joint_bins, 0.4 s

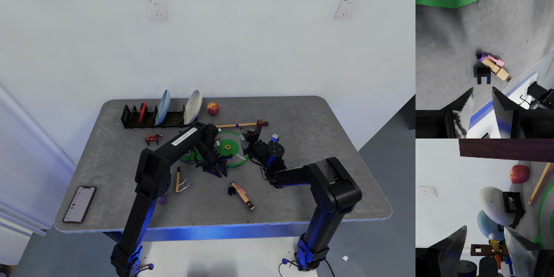R joints 17 104 40 64 -13 88, 457 -124 167, 87 49 -2, 0 -4 -100, 48. L joints -33 134 117 -77 38 -15, 309 -35 78, -40 -50 -77, -16 -79 59, 24. Camera -106 49 832, 63 -3 -78, -4 -100 1

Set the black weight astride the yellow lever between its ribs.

128 128 128 128 128 128 136 125 131 125 132 129 127 69
